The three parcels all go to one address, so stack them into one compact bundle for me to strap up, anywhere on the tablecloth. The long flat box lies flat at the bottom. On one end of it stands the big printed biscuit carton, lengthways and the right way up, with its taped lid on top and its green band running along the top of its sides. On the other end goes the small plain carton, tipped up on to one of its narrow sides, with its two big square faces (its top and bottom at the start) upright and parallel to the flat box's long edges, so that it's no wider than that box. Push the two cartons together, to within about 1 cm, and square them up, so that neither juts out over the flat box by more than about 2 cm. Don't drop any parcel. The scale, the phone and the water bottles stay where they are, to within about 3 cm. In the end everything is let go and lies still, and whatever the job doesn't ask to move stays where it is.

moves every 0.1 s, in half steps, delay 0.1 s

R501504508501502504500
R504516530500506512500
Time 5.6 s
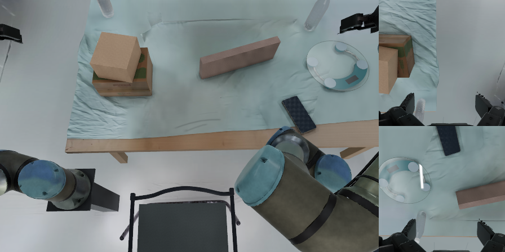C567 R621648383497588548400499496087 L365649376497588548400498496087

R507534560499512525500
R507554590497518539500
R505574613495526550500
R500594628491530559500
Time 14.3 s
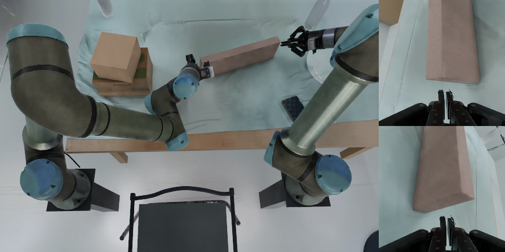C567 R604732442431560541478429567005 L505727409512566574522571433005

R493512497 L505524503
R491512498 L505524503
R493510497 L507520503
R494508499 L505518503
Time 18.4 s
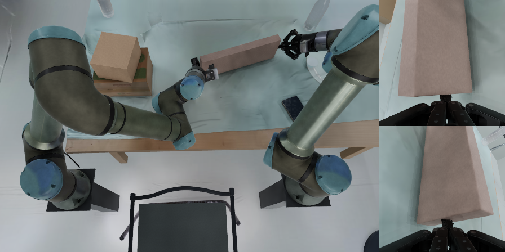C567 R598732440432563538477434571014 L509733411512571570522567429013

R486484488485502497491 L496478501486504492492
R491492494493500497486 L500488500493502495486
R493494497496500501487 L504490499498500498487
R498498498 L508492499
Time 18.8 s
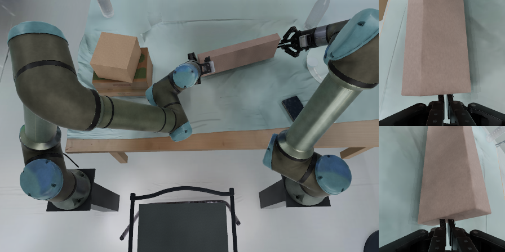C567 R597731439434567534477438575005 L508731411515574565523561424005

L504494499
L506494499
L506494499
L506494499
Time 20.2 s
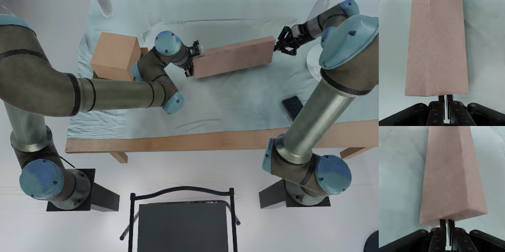C567 R591730432443581511479472594006 L500730411527591532521527406005

R482504479468506494500 L484498501470506491500
R483502485473506495494 L486496503472506493494
R483506483473506495514 L488502502474506493514
R480506481469506496500 L484504501470506493500
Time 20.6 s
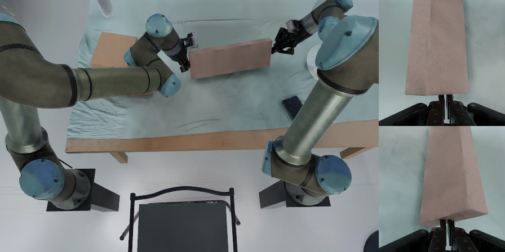C567 R589731429446584500482488597001 L498730411530594517519512403001

R483506483471504495500 L486502503472506493500
R483506483473504495492 L490502502473506495492
R480508479469504496486 L486506501471506495486
R481506483473506495487 L486504503473506495487
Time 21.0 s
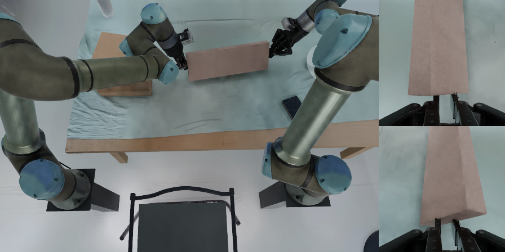C567 R586732426449585485485508599006 L494732411533594497516491402006

R481508483471504497500 L488504500472506493500
R480508481469506496500 L484508503468506494500
R483508483471504497500 L486506503473504495500
R483508483473506497494 L486508503473506497494
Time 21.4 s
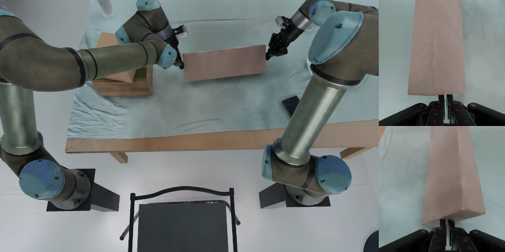C567 R583734422450581471489528595006 L491733412536591478512472405005

R483510483469506498514 L486508501471506495514
R481510483471506497500 L487508505471506495500
R483510483471504497500 L488508502473504495500
R478510482471506497491 L488510502471506497492
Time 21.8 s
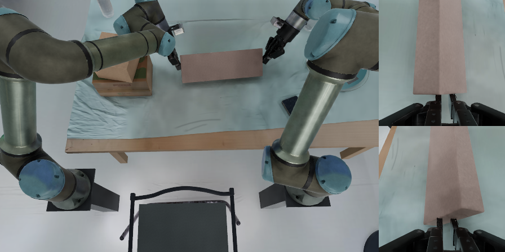C567 R581736420450576459493543590019 L488735412537585462508457410019

R481510483471504499486 L488510502473506497486
R483512483473506499487 L488512500473506497487
R481512483471504499500 L490512500473506495500
R481512485471506497500 L486514503471506497500
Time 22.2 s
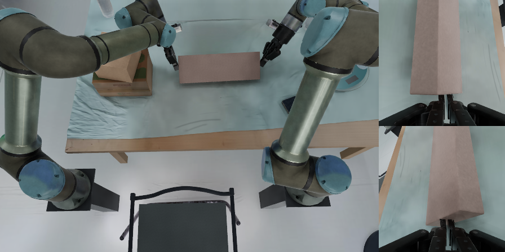C567 R578738416449568447496560580005 L485737412536576446504440420005

R483512487475504499500 L488514502475504499500
R486514488480504500494 L490514502480504500494
R486514490480504500514 L492516501481502497514
R486512492482504501500 L492514501484504499500
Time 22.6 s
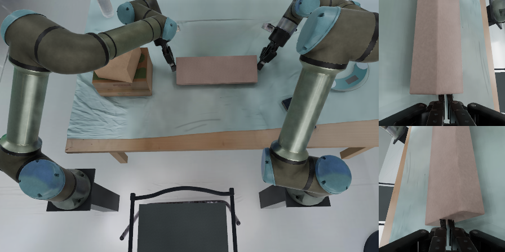C567 R575741414448560439499571571001 L482740412535567434502430429001

R488510492486504501500 L496512501484502499500
R489510494492502501491 L500510502489502498492
R493510497496500499486 L502512502494500499486
R496510499496500501487 L502510500498500498487
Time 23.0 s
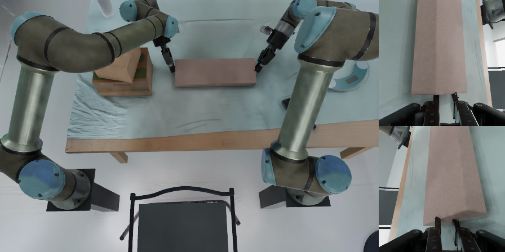C567 R574743413447556436500575566006 L481742412534562429501424435006

R496510501 L504510499
R496510501 L504508499
R496508501 L502510500
R496506501 L502508500
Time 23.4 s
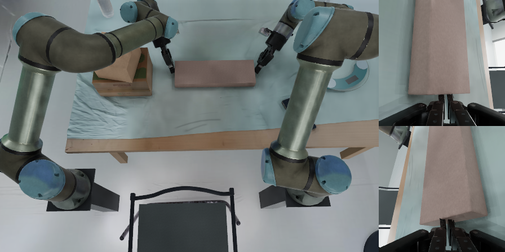C567 R574744413447555435499576565005 L481744412534561429501424435005

R498506498 L502508500
R498506498 L502508500
R498506500 L504508499
R498508500 L502508500
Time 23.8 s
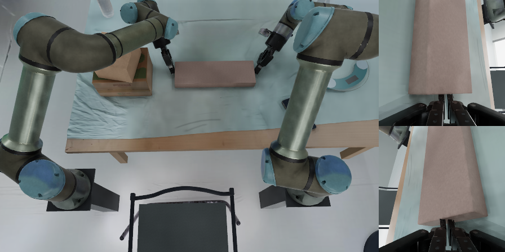C567 R574745413447555435499576565005 L481745413534561429501424435005

R498508500 L502508500
R498508500 L502508500
R498508500 L504508499
R498508500 L504510499
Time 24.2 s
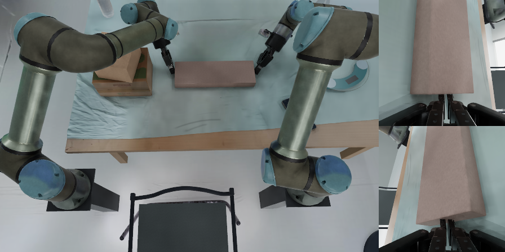C567 R574746413447555435499576565005 L481746413534561429501424435005

R498508500 L502510498
R498506500 L502510498
R498506500 L502508498
R498508498 L502508500
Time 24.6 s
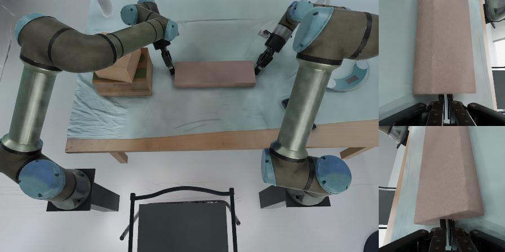C567 R574747413447555435499576565005 L481747413534561429500424435005

R498506498 L502506500
R498504498 L502506500
L500502498
hold
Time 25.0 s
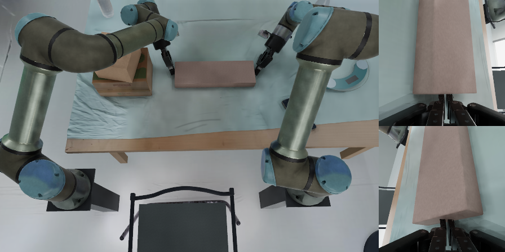C567 R574748413447555435499576565005 L481747413535561429500424435005

hold
R508498500 L494498499
R518494501 L489494498
R526484499 L489492498
R527476501 L495488497
R523470502 L498488498
R519474503 L499488496
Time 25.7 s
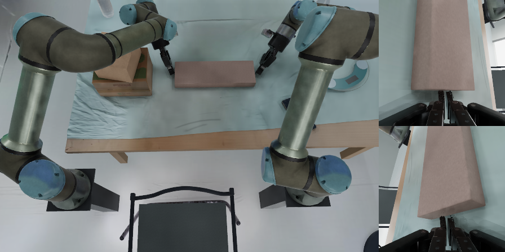C567 R578745412447555435499576565005 L479746412535561429500424435005

R524444498 L500466492
R529414494 L499444486
R528406495 L501438484
R520426496 L499448486
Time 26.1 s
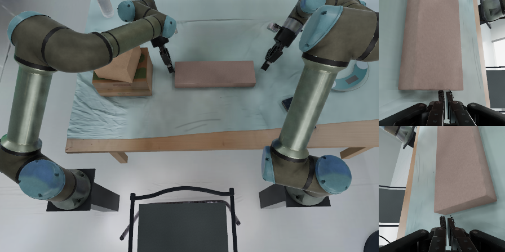C567 R582733411447555435499576565005 L479738410535561429500424435005

R510460498 L500470492
R506482501 L499486496
R502496502
R502498502
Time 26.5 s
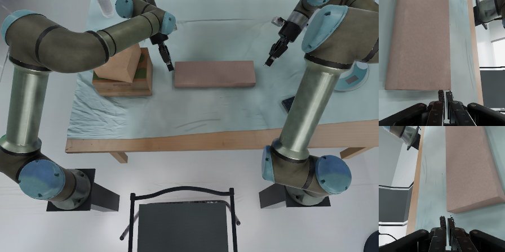C567 R583728411447555435499576565005 L479735409535561429500424435005

R502498502
R502498502
R502498502
R502498502
R502498502
hold
R502476502
R500454500
R500460500
R500484498
hold
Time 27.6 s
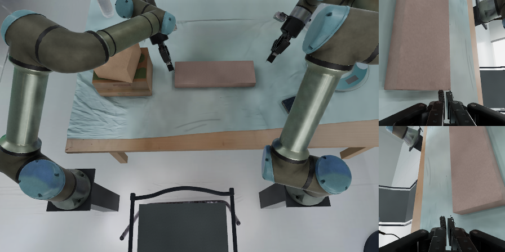C567 R583722411447555435499576565005 L479735409535561429500424435005

hold
L499462506502500498494
L495364519507500495514
L482242524516502489500
L483296517513502492500
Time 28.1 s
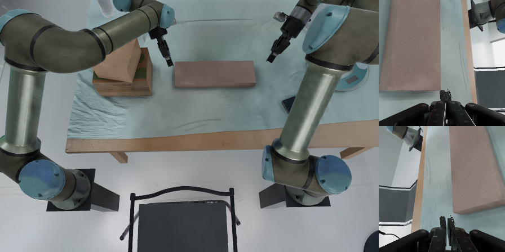C567 R583722411447555435499576565005 L478713412536563431498426432014

L469276498514502489492
L458278481514500489486
L455266476516500489487
L475390484507500495500
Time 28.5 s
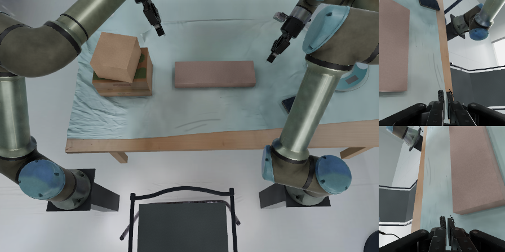C567 R583722411447555435499576565005 L472671409540566437493434426005

L493474497
hold
hold
hold
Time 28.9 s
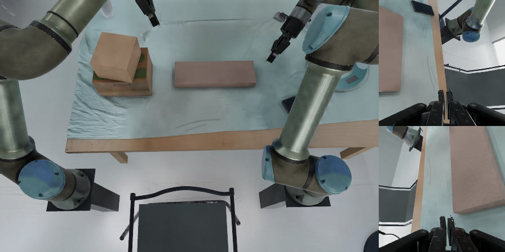C567 R583722411447555435499576565005 L471668409541566437492434425005

L467510510502500500494
L387532525507500497514
L281558535513500493500
L205572523519502490505
L296550508513502493492
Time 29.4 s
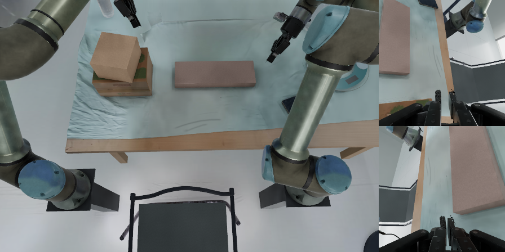C567 R583722411447555435499576565005 L438677414543569442490439421019

L304548484511502494486
L317546469509502494500
L312546462509502494500
L416520477
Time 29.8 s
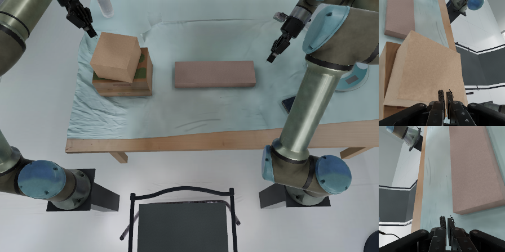C567 R583722411447555435499576565005 L403685409545571445486445418006

L480504494
hold
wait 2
R481496508500502498494
R431488525499504496514
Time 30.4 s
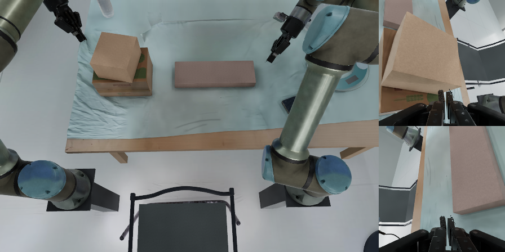C567 R583722411447555435500576565005 L401686408545571446486446417006

R352472548501510494500
R275456557500512492500
R212438548501516494491
R299458526499510496486
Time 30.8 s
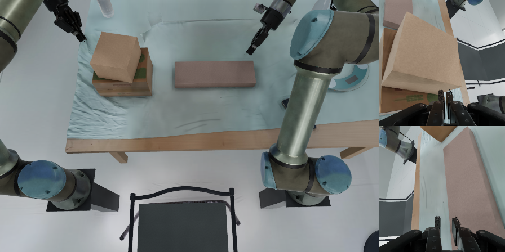C567 R548715420445558440508575565019 L401686408545571446486446417006

R277444503498510500487
R235424479493510503500
R266432477494508503500
R275428453491508504500
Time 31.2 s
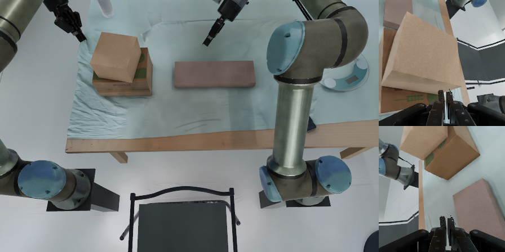C567 R503702418441556442511577562005 L401686408545571446486446417006

R266416426489506506494
R296426433489504506514
R338436429489502506500
R363442430489502504505
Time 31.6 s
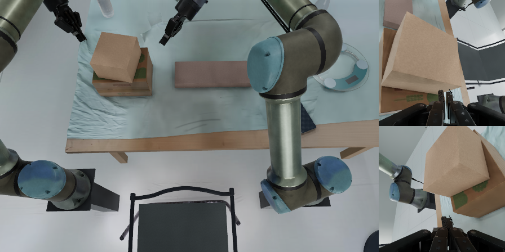C567 R472690408437550440511581558014 L401686408545571446486446417006

R362438424489502506491
R438474465494500503486
R484496491
hold
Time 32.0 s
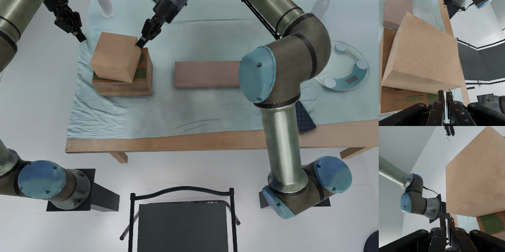C567 R455682399436546439509584554006 L401686408545571446486446417006

R498504498
R498504498
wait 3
R498514500500500500540 L500512500500500500540
R498524500500500500540 L500522500500500500540
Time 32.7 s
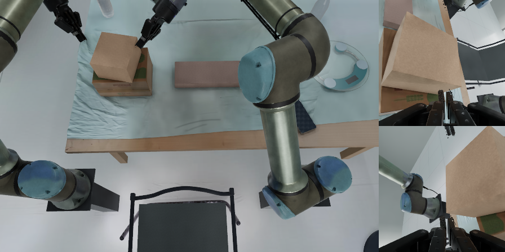C567 R455683399436546439509584554007 L401686408545571446486446417007

R498534500500502500540 L502530500500500500540
R500534498500502500529 L502530502500500500530
R500528498500500500516 L502526502498500500518
R498522500 L502526502498500500506
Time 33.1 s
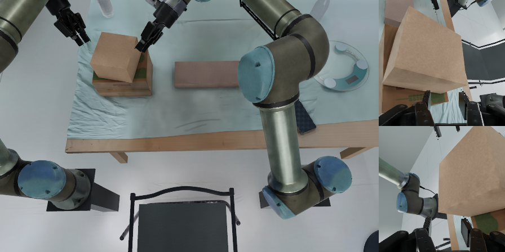C567 R454689399436546439509584554049 L401691408545571446486446417049

R496526501 L502528500
R496534501 L504532499
R496534499 L504532501
R496534501 L504532501
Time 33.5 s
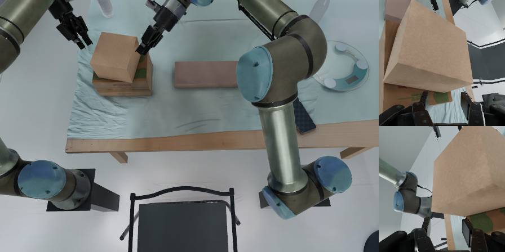C567 R454694399436546439509584554049 L401696408545571446486446417050

R496530501 L504528501
R494528501500502500500 L506526499500502500500
R492526500 L508526500
R492526500 L510526498
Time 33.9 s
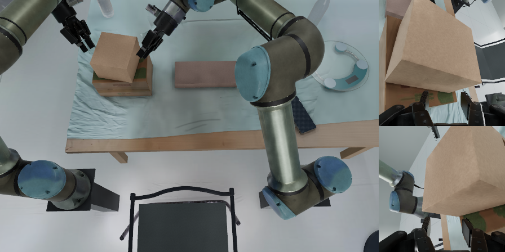C567 R453699399436547439509583554049 L402700408544571446485446417050

R492522501 L508524499
R492520501 L508520499
R492518501 L506518501
R494516501 L508518500
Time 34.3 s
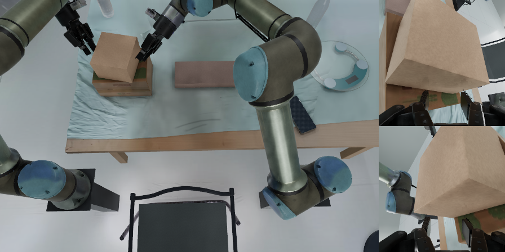C567 R452703399436547439509583554049 L404704408544571446485446417050

R494516501 L506516499
R496514499 L506514499
R494510499 L506512499
R492506500 L508510499
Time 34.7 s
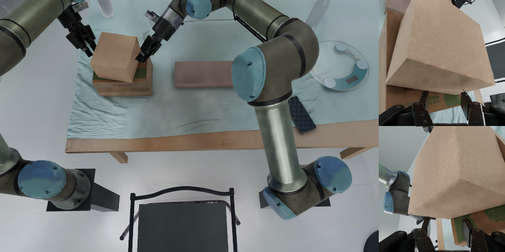C567 R451705399436547439509583554049 L405706408544571446485446417050

R490506502 L510508498
R490504502 L510508498
R492504501 L508506500
R492504501 L506506499
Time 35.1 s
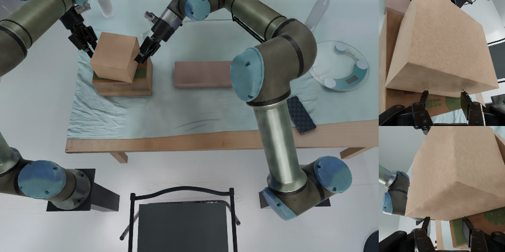C567 R449707399436547439509584554049 L406707408544571446485446417050

R493504503 L506506499
R494502503 L504506499
R496500501 L504502501
R496498501 L504500499
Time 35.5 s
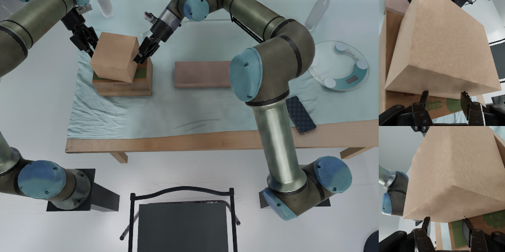C567 R448707400436547439509584554049 L407707408544571446485446417050

R494498501 L506500499
R492498501 L506500499
R492498501 L506500501
R492498501 L506500501
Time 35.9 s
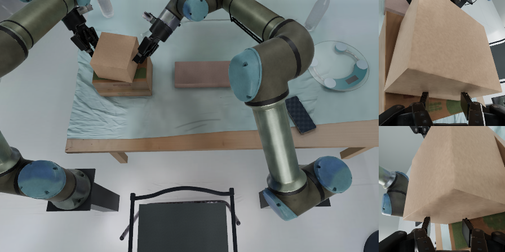C567 R447707400436547439509584554049 L408707407544571445485446417050

R494498501 L506500499
R494500501 L508500499
R494498501 L506500499
R492498501 L508498499
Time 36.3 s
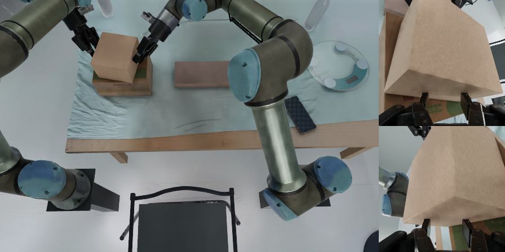C567 R447707400436547439509584554049 L409707407544571445485446417050

R494498501 L506498499
R496498501 L506498499
L504498501
L504498501
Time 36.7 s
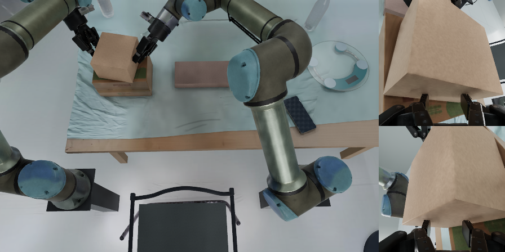C567 R446707400436547439509584554049 L409707407544571445486446417050

L504498501
L504498501
L504498501
L504498501
L504498501
R496498501 L504498501
R496498501 L506498501
R498484500 L508484500
R500468500 L508468500502500500500
R513442502506500501500 L522442500506500499500
R527426505512500500500 L535430502512498498500
R536436505514500499500 L545438502513498495500
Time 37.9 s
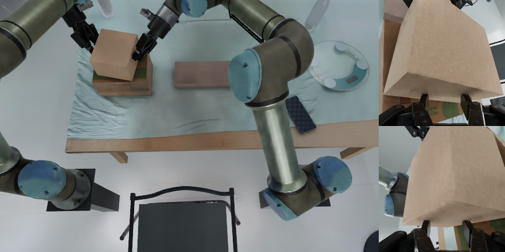C567 R448699400436549440510582557049 L411700407544573448486448416050

R533456504512500500500 L543456502511498496500
R519480503508500500500 L529480501506500497500
R507488503 L516490499
R498494500 L508498499
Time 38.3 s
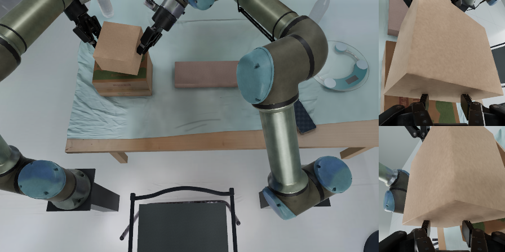C567 R453695401437552443510579561049 L416694407545576452486453413050

R498494500 L508498499
R498494500 L508498500
R496494501 L508498500
R496494501 L508498500
R496494501 L508498500
R509490502504500501500 L518492501504500497500
R519486503508498500500 L529488501507500497500
R529482503510498500500 L537484501511498496500
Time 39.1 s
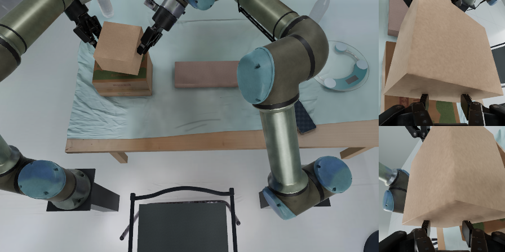C567 R455694401437554444510577563049 L418694408545576454486455412050

R529482503510498500500 L537484501509498496500
R529482503510500500500 L537484501509498496500
R523484504510500500500 L531488500507500497500
R523488504510500500500 L530492498510500498500
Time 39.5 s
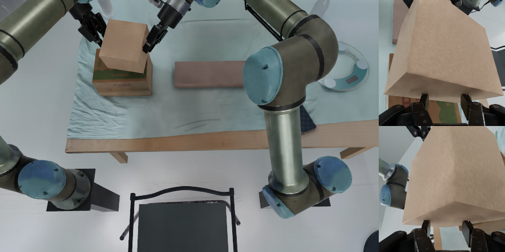C567 R460692401438557447510573567049 L423692408547578459486461409050

R525490503510500500500 L533494500510500498500
R531490502512500500500 L539494501512498498500
R531490504512498500500 L539494501509498496500
R531490504512498500500 L539494501509498496500
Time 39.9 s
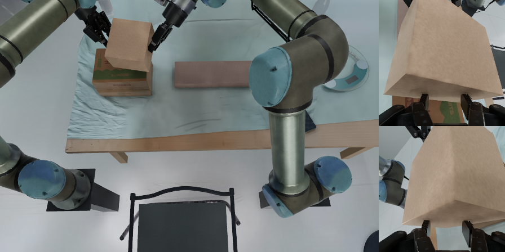C567 R465691402439562450511569572049 L428691408547581465486467406050

R529490505512498500500 L539494501509500496500
R531490502512500500500 L539492501511500496500
R527490503512500500500 L536492499511500496500
R529492503512500500500 L536494499512500498500
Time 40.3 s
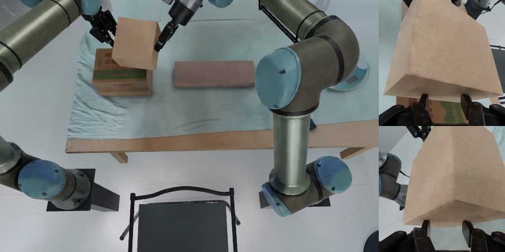C567 R471690402440566454511563577049 L434690408549582470486474404050

R529494503512498500500 L536498499510500498500
R531496502512498500500 L539500501510498498500
R529496503512498500500 L539500501511498496500
R531496502512500500500 L539498501512498498500
